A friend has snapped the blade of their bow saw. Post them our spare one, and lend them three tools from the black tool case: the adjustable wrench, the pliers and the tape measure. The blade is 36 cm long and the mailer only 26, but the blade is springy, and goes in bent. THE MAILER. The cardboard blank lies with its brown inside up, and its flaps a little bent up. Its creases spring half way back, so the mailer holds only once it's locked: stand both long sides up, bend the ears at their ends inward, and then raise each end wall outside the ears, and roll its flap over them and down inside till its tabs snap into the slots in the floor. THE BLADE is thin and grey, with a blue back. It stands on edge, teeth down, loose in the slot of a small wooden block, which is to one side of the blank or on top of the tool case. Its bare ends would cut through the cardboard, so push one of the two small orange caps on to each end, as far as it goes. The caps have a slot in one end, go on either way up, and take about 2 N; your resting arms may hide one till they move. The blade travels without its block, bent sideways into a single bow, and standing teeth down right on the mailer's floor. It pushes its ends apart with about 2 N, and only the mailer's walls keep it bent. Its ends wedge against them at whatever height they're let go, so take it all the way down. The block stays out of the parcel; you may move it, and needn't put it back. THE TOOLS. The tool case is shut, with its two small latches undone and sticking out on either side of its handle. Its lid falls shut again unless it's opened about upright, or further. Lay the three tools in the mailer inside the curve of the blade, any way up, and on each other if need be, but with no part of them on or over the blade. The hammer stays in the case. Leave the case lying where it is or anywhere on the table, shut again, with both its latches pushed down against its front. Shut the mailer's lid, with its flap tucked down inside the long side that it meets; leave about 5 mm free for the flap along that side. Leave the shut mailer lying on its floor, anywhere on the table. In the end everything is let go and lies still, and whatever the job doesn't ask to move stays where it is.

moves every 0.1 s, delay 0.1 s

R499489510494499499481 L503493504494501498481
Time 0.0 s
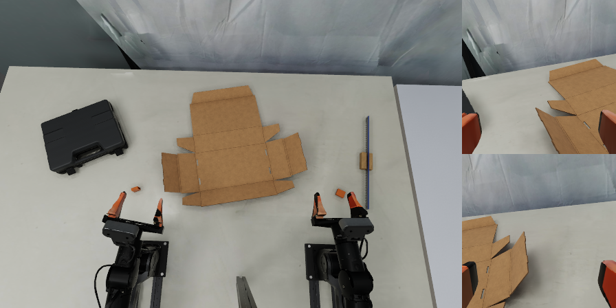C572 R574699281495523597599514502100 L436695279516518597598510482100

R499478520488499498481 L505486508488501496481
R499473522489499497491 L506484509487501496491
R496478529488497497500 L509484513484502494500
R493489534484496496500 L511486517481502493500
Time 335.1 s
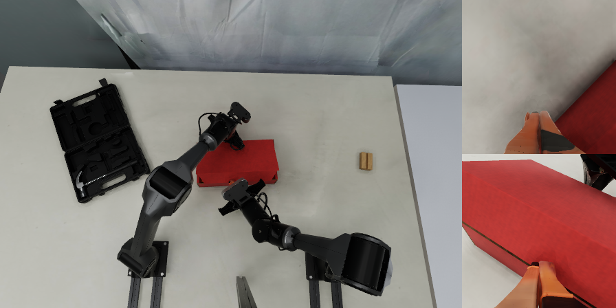C572 R499723294459563566582493557000 L496737340507599513571505429000

R504498516501503500500 L501507492
R503497516502503501500 L500507491497501501500
R503496517502503501500 L500507490497501501500
R503496515502503501500 L500508490497501501500
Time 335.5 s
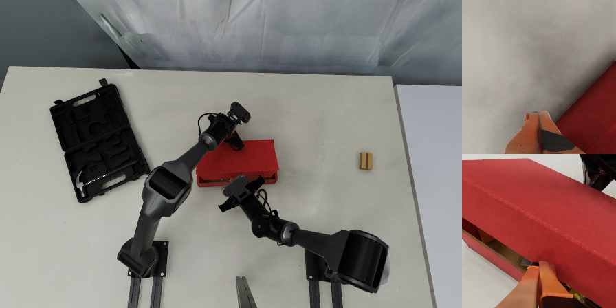C572 R499724297459564566581493558000 L496737340507599514570505429000

R503495516502503501500 L500508489496501502500
R503495517502503501500 L500507488496500502500
R503495516502503501500 L500507488496500502500
R503495513502503501500 L500508488496500502500
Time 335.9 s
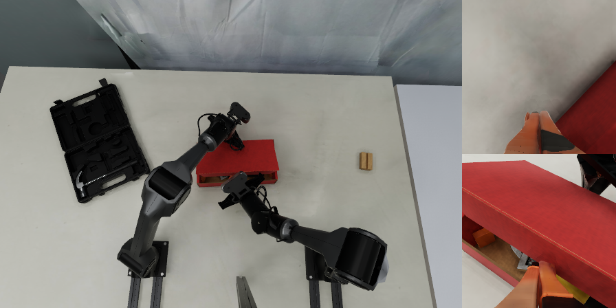C572 R499724299459564565581493558000 L497737340508599514571505429000

R503495511502503501500 L500508488496501502500
R504495510502504501500 L500508488496501502500
R505495510502504501500 L500508488496501502500
R505495510502504501500 L500508488496501502500
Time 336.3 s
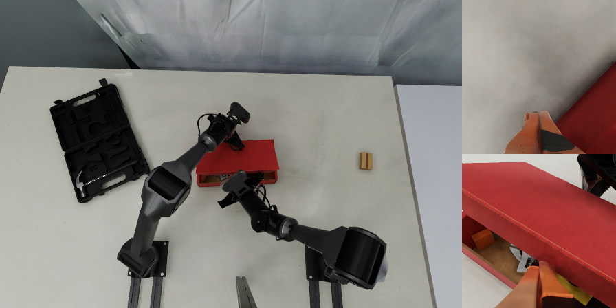C572 R498724299459564565581493558000 L497737340508599515571505429000

R505495510502504501500 L500508488495501502500
R505495510502504501500 L500508488495501502500
R505495510502504501500 L500508488495501503500
R505495510502504501500 L500508488495501503500
R505495510502504501500 L500508488495501502500
R505496509502503501500 L500508488495501502500
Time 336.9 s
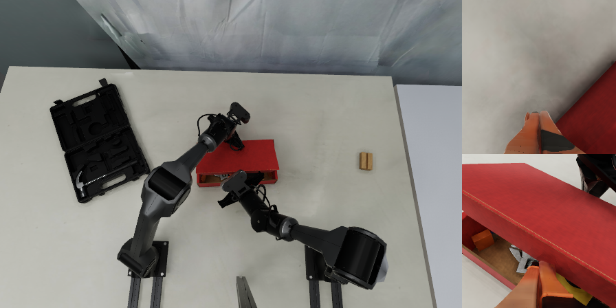C572 R498723300459563566582493558000 L497737340508599515571505429000

R504497507502503501500 L500508488495501503500
R504498505 L500508488495501503500
R503500502 L500508488495501502500
R503500502 L500508488495501502500
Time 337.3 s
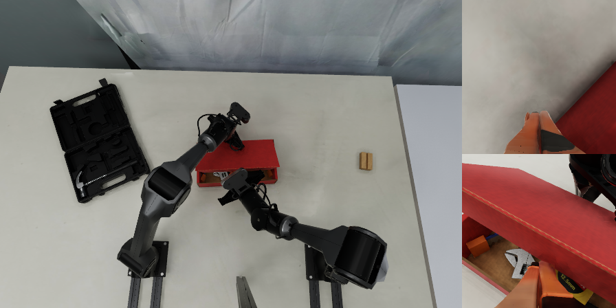C572 R499723301460562567583493556000 L497737340508599515571505429000

R502500501 L500508488495501503500
R503501501 L500508488495501503500
R503501501 L500508488495501502500
R503501501 L500508488495501502500
R503501501 L500508488495501503500
R503501501 L500508488495501503500
R502501501 L500508488495501502500
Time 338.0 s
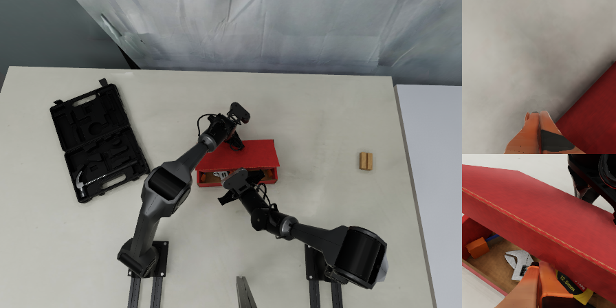C572 R499722302460562568583493556000 L497737340508599515571505429000

R502502500 L500508488495501502500
R502502500 L500508488495501503500
L500508488496501503500
L500508488496501502500
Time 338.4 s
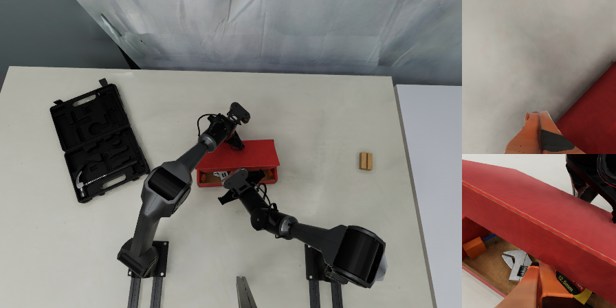C572 R499723302460562568583493555000 L497737340508599515571505429000

L500508488495501502500
L500508488495501503500
L500508489496501503500
R501495492 L500508490496501503500
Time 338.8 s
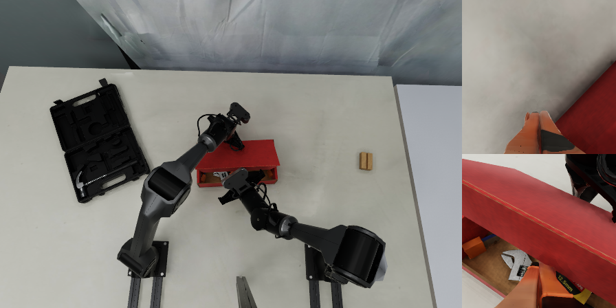C572 R499723302461562568583493555000 L497736340508599515571505430000

R502492485 L500508491496501502500
R501487482 L500508492496501502500
R499484482 L500508494496502503500
R498486488 L500508494496502503500
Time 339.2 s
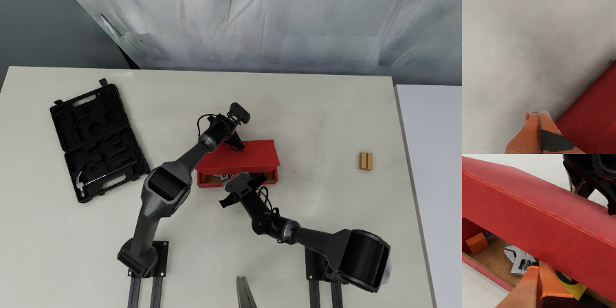C572 R500721298462562568584493554000 L497736340508599514572504430000

R497485494 L500508494497502502500
R497484499 L500508495497502502500
R496484501 L500509495497502502500
R494483504 L500509495498502502500
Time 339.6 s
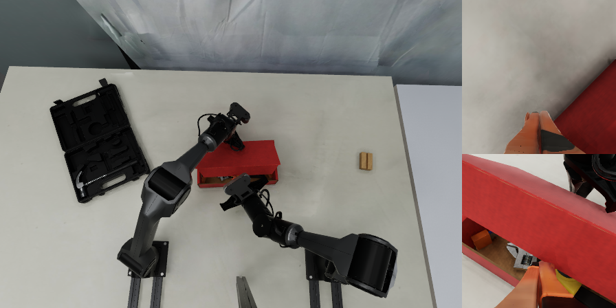C572 R501719297462563568584492554000 L497736339508599513572503431000

R494483506 L500509495498502502500
R494482507 L500509495498502502500
R493481509502499502500 L500510495498503503500
R493482509502499502500 L500510495498503503500
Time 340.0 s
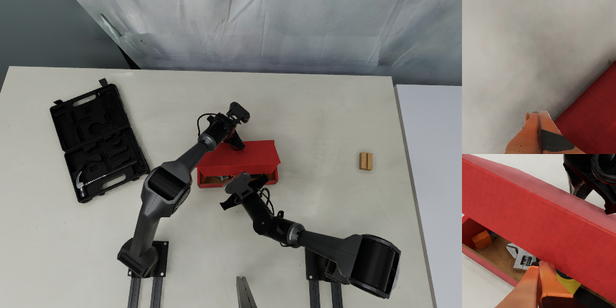C572 R501718297463564567583492555000 L496736340508599513573503431000

R493483507502499503500 L501510494497503503500
R494484506503499503500 L501511494497503503500
R493485504503499503500 L500512493497503503500
R493486504502499503500 L500512493497503503500
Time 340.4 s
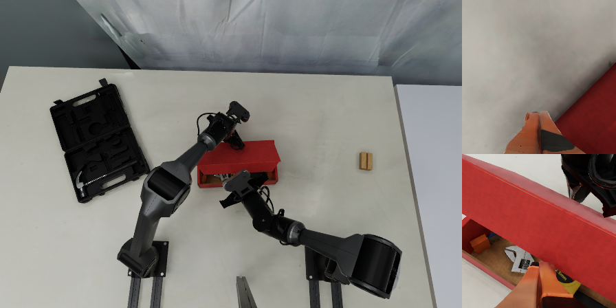C572 R501717298463565567584492554000 L496735340508599514573503432000

R494487504502499503500 L501512493497503503500
R494486504503498503500 L500512493497503503500
R494486504503498503500 L500512493497503503500
R494487504502499503500 L501512493497504503500
R494487503502499503500 L501512492497504503500
R493487503502499503500 L500512492497504503500
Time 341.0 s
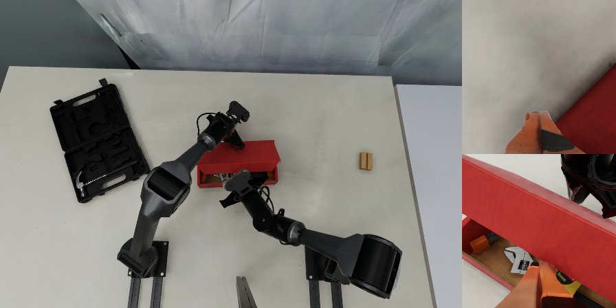C572 R501717299463564567583492555000 L496735340508599514573503432000

R494487503502499503500 L500513492497504503500
R494487503502499503500 L501513492497504503500
R493487503502499503500 L501512492497504503500
R496492497502499503500 L500513493497504503500
R498497491502499503500 L500513494497504503500
R499497485502499503500 L500513495497504503500
R499497480 L500513496497504503500
R498493479 L500512497497503503500
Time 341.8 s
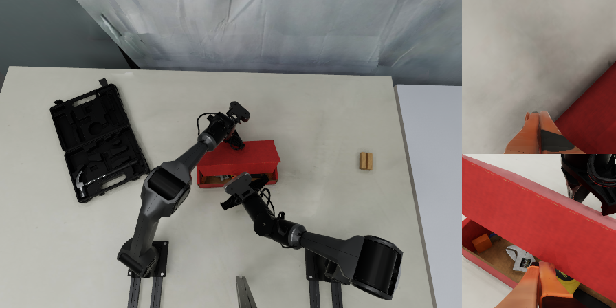C572 R502717296462563568584492554000 L497736340508599513572503431000

R498491481 L500510498498503503500
R498491483 L500509499499502502500
R498493487 L500508499499502502500
R498494489 L500508499499502502500
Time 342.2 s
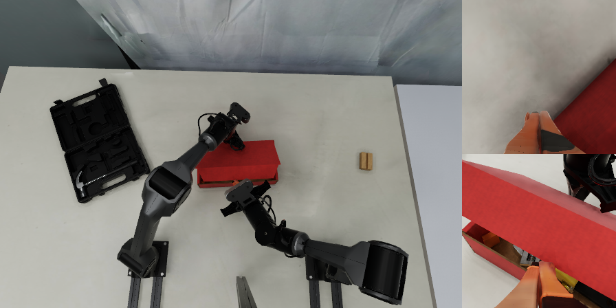C572 R502714292462561570585493553000 L497737339507599511572502431000

R497494489499496499500 L499508499499502502500
R495494488498496500500 L500507499499502502500
R493493487498495500500 L500507499499502502500
R492493488499496501500 L500508499499502502500
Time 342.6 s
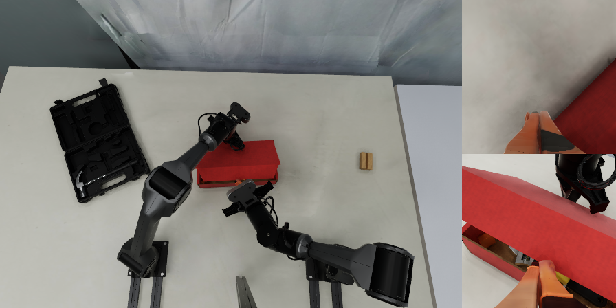C572 R504712292464561570585491551000 L497737339507599511572503431000

R491495490499496501500 L499507499
R491497491499496501500 L499507499
R491498491499495501500 L500507499
R491498491498495501500 L500507499
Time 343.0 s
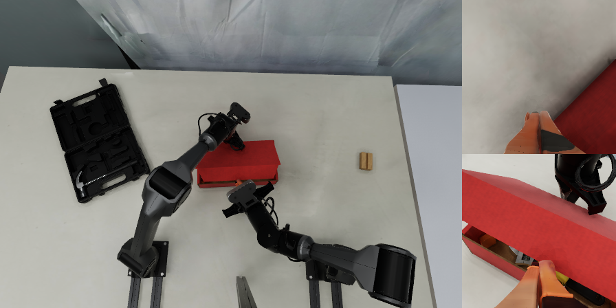C572 R504711291464561571586491551000 L497737339507599511572503431000

R491498491498495501500 L499507499
R491499491498495501500 L499507499
R490499491499495501500 L499507499
R490499491499495501500 L499507499
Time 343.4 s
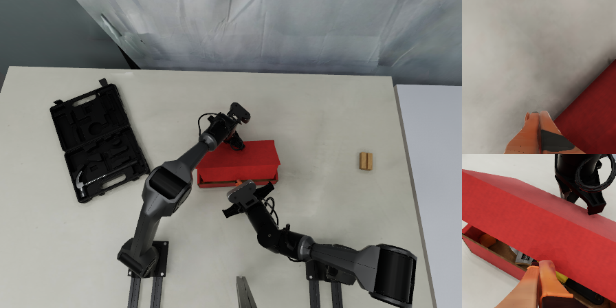C572 R504711291464561571586491551000 L497737339507599511572503431000

R490499491498495501500 L499507499
R490499491498495501500 L499506499
R490499491499495501500 L499505499
R490499491499495502500 L499504498
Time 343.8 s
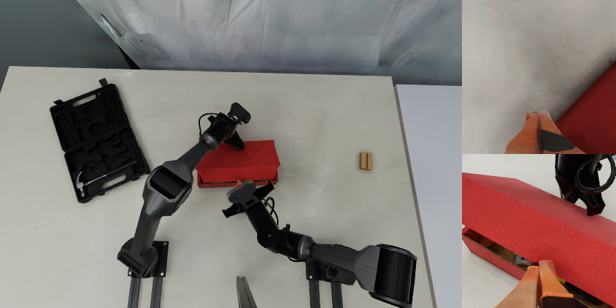C572 R504710291465561571585491551000 L497737340507599511571503430000

R490499491498495502500 L499503498
R491499491498495501500 L499503498
R491500491498495501500 L500503498
R490500491498495501500 L499503498
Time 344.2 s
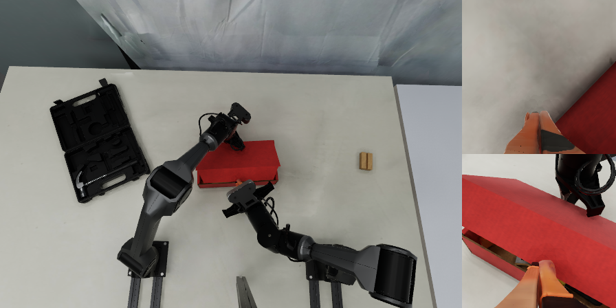C572 R504710291464561571585491551000 L497737340507599511571503429000

R490499491498495502500 L499503498
R490499490499495502500 L499503498
R489500490498495502500 L499503498
R490500491498495501500 L499503498
R491500491499495501500 L499503498
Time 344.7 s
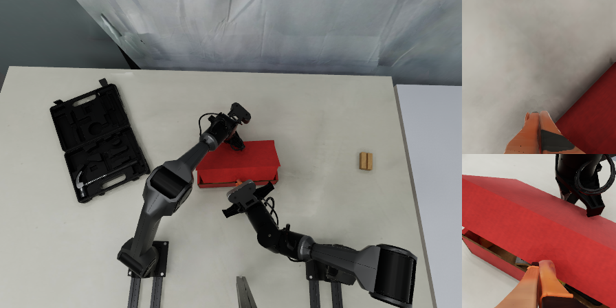C572 R504710291464561571585491551000 L497737340507599511571503429000

R490500491499495501500 L499503498
R490498498498495501500 L500503498
R489496506498495501500 L500503498
R488498506498495501500 L499503498
R488503503498494501500 L499503498
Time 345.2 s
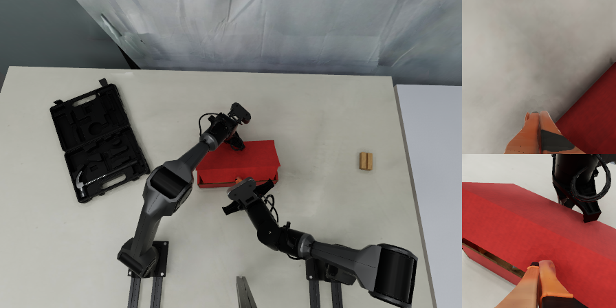C572 R504708295465560572586491550000 L497737340507599511571503429000

R488510498498494501500 L500503498
R488512496498494501500 L500503497
R489516493497494501500 L500503497
R490520492496494500500 L500503496
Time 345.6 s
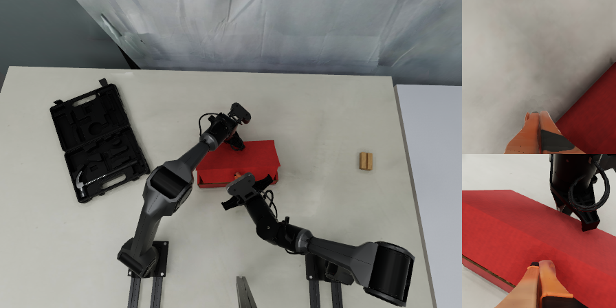C572 R503710297464559572586491551000 L497737340507599511571503429000

R491522492496495500500 L500503496
R491521493497495500500 L500503497
R493520494497495499500 L500503497
R495517494496496499500 L500503497
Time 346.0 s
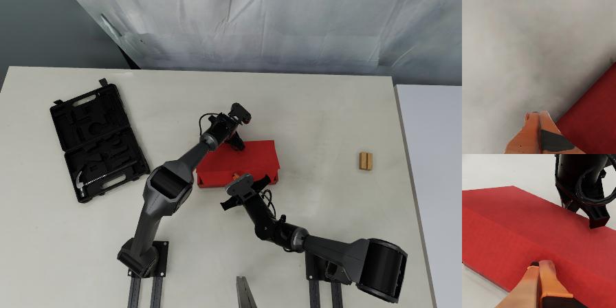C572 R502714297462559571585492552000 L497737340506599512570504429000

R496517495496496499500 L500503496
R497517497496497499500 L500503496
R498518498497497498500 L500503497
R499518499497498498500 L500503497
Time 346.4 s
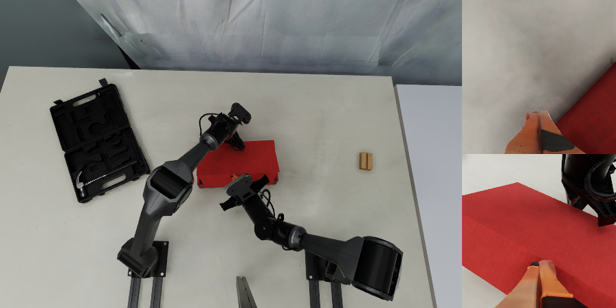C572 R501716297460559570584493554000 L497738340506599512570504429000

R500515499497498498500 L500503496
R501512499497499498500 L500503496
R502509500498499498500 L500503496
R502508500 L500503496
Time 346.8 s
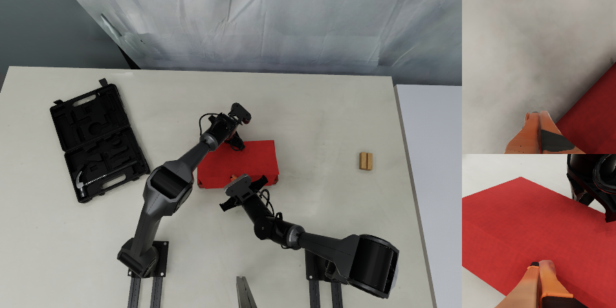C572 R500718297459560569583493555000 L497738340506599512570504429000

R502508500 L500502496
R502508500 L500502497
R502508500 L500502497
R502508500 L500502496
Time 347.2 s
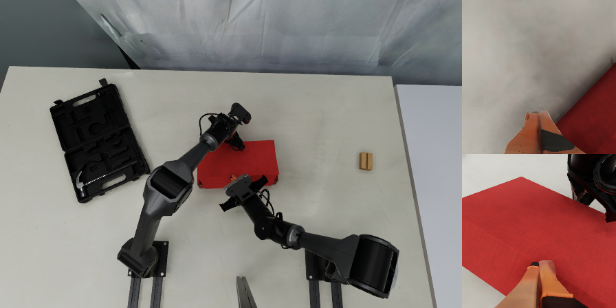C572 R500718297459560569583493555000 L497738340506599512570504429000

R502508500 L500502496
R502508500 L500503497
R502508500 L500502497
R502508500 L500502496
R502508500 L500502496
R503509496 L500502497
R504510493 L500503497
R504511491 L500502496
R503511490 L500502496
R500511488 L499502497
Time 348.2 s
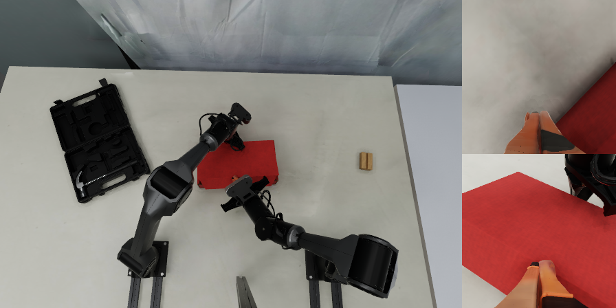C572 R502719296460560569584493554000 L497738340506599512570504429000

R498508489 L500502497
R497509488 L500502497
R496510487498497499500 L500502497
R496510487498497499500 L500502497
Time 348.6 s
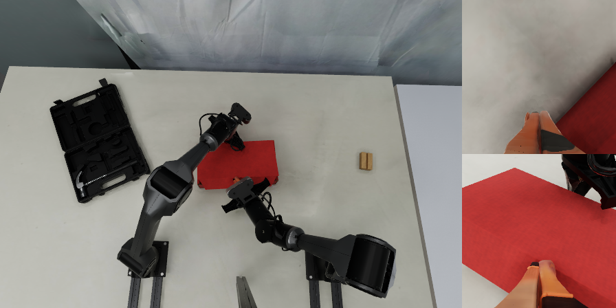C572 R503721295462560570585492553000 L497738340506599512570504429000

R496508489498497499500 L500502496
R496506490498497499500 L500502497
R496506490498497499500 L499502497
R496506490498497499500 L500502497
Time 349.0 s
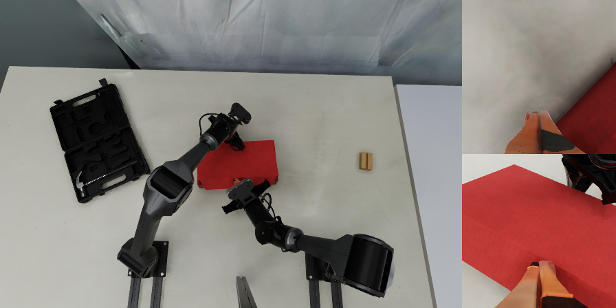C572 R503722295462560570585492552000 L497738340506599512570504429000

R496506491498497499500 L500502497
R496506491498497499500 L500502497
R496506490498497499500 L499502497
R496505490498497499500 L499502497
R496505490498496499500 L500502497
R496505491498496499500 L500502497
R496505490498497499500 L500502497
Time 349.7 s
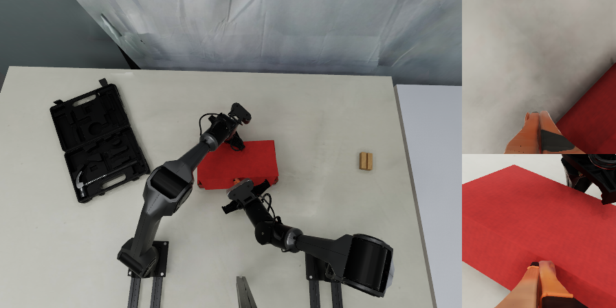C572 R503722295462560571585492552000 L497738340506599512570504429000

R496505490497497499500 L499502497
R496505490497497499500 L499502497
R496505491498497499500 L502503498501507500500
R495505490498496499500 L504505499503515501500
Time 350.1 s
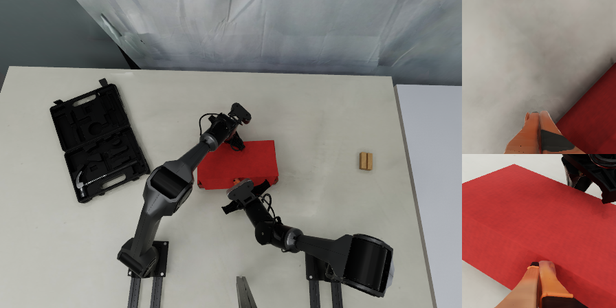C572 R503722295462560571585492552000 L497738340506599512569504428000

R495504487498496499500 L505505500504519501500
R496503484498496499500 L505505499504519501500
R496503484498497499500 L504504499503516501500
R497502483498497499500 L503503499502509500500
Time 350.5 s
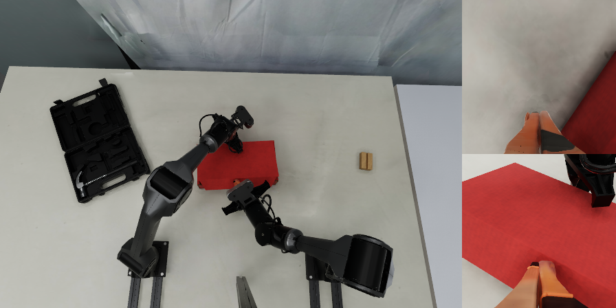C572 R503722293462560570585492552000 L498739340508598515552509415000

R497501483498497499500 L502501499501504499500
R497501483498497499500 L502500499
R497500486499497500500
R497500489499497500500
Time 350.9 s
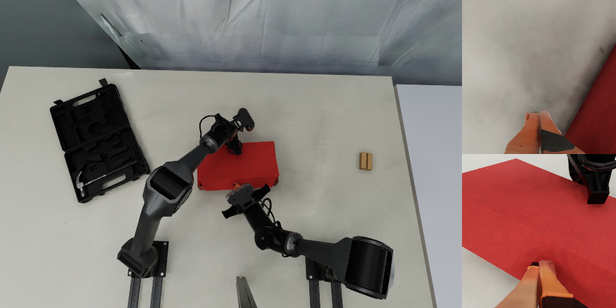C572 R503723291463561570585492552000 L498740340508598516549510413000

R496500491499497500500
R495500491498496500500 L501498500
R495500491498497500500 L501498500
R495500490498496500500
R494500490498496501500
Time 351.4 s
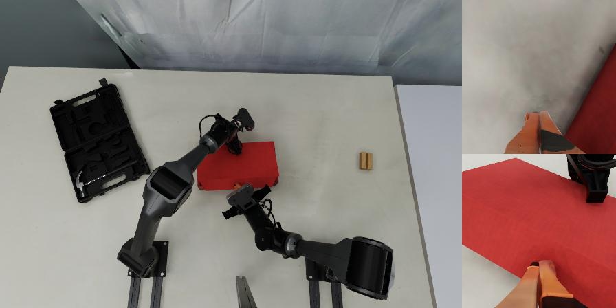C572 R503723291463561570585491552000 L498740340508598516549510413000

R494500490498496501500
R494501490498496500500 L501499499
R494501490498496500500 L501499499
R494501490498496500500
R494501490498496501500
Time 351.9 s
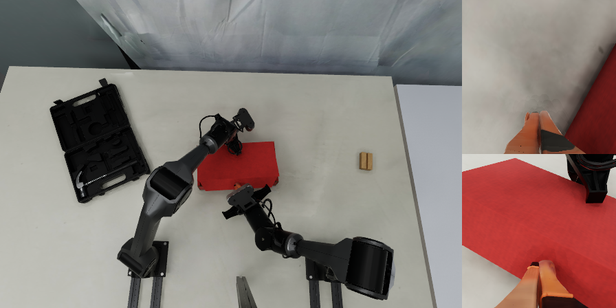C572 R503722291463561570585491552000 L498740340508598516549510413000

R494501490498496501500
R494500489498496500500 L501496500
R494500487498496500500 L501494500
R494500487498496500500 L501494500
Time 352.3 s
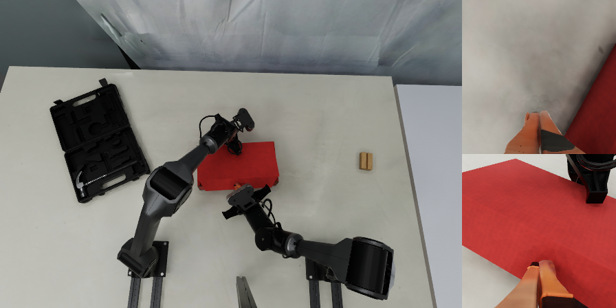C572 R503722291463561570585491552000 L498740340508598516549510413000

R495500489498496500500 L501494500
R495500497499496500500 L501494500
R494500503499497500500 L501494500
R494500501498496500500 L501494500
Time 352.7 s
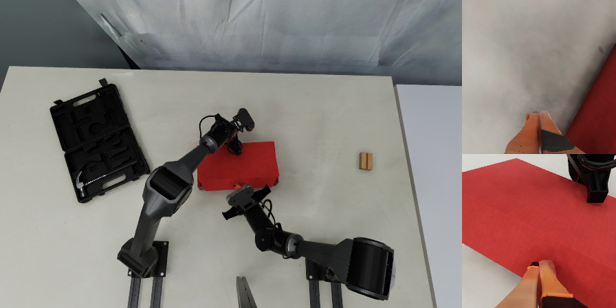C572 R504722292463560571585491552000 L498740340508598516549510413000

R492501500498496500500 L501494499
R492502501498496500500 L501495498
R492501501498496501500 L501495498
R493501502498497500500 L501495499
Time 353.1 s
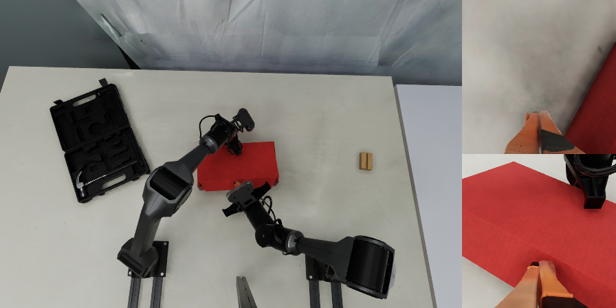C572 R503722293462561569584491554000 L498740340508598515549510413000

R494501504 L501495499
R494500506 L501495499
R495500508 L501496499
R496498510 L501496499
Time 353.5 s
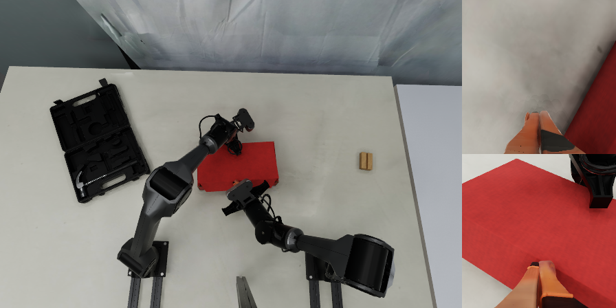C572 R502723294461563567583493555000 L498740340508598516549510413000

R496496511 L501495499
R497495510 L501496499
R498494509 L501496498
R499495508 L501496498
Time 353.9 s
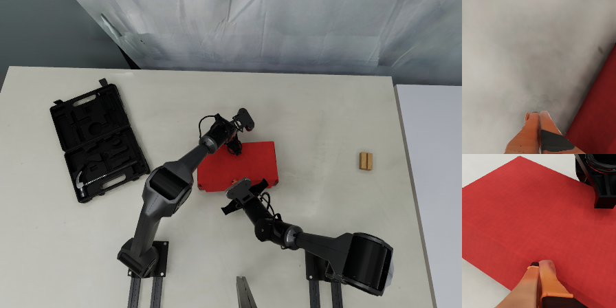C572 R501724294460564566583493556000 L498740340509598516549510413000

R499495508 L501496498
R499495508 L501496498
R499495508 L501496498
R499495508 L501496498
R499495508 L501496498
R499495508 L501496498
R499495508 L501496498
R499495508 L501496498
R499495508 L501496498
R499495508 L501496498
R499494496 L501493498
R498492485 L501491498
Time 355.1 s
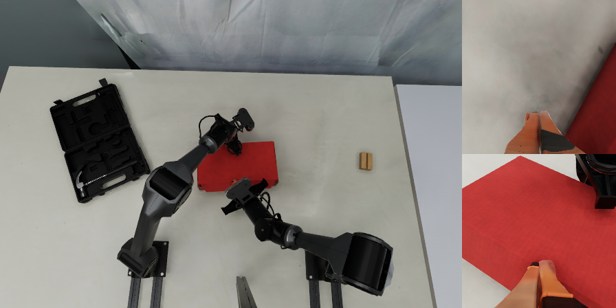C572 R501724294460564566582493556000 L498740340509598516549510413000

R498493485 L501491498
R498498479 L501491500
R498503474 L501492504
R498505473499497500500 L501492505
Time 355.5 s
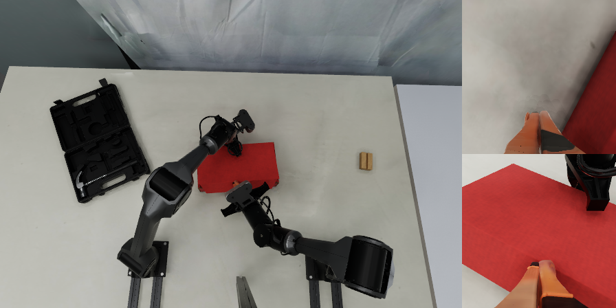C572 R502722292463561570585491552000 L498740338508599513549508413000

R497503479499497501500 L501492506
R497504483498498501500 L502492505
R496505484498498501500 L502492506
R497505483498498501500 L501492506
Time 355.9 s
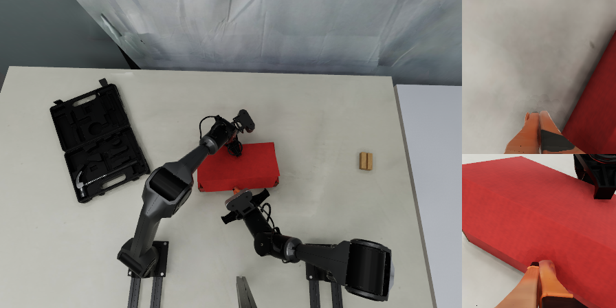C572 R502723288463561570584491553000 L498740338508599513549508413000

R497507483498497501500 L501492506
R498508484498497500500 L502492506
R498509486498497500500 L501492506
R497511488498497499500 L501492506
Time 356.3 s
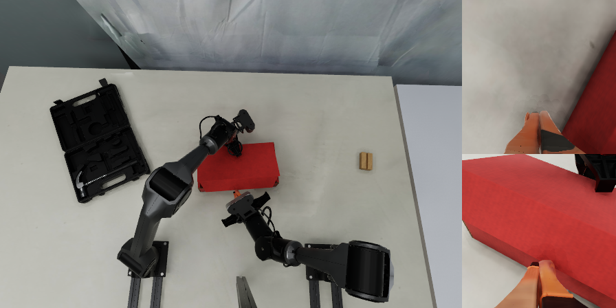C572 R503724285462560570585492552000 L498740338508599513549508413000

R496509489498497499500 L501492506
R496507490498497499500 L501492506
R496505491498497499500 L501492506
R496504491499497499500 L501492505
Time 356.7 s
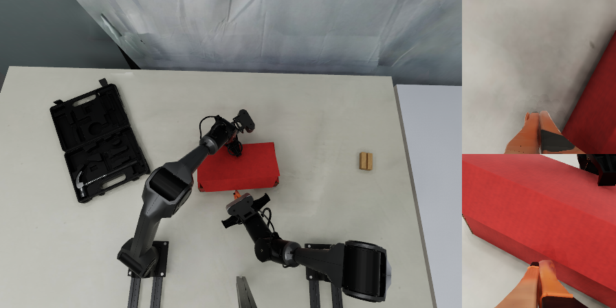C572 R503725285463560570585492552000 L498740338508599513549508413000

R496504491499497499500 L501493505
R496504491498497499500 L501493505
R496504491498497500500 L501493505
R496504491498496500500 L501493505
R496504491498497500500 L501493505
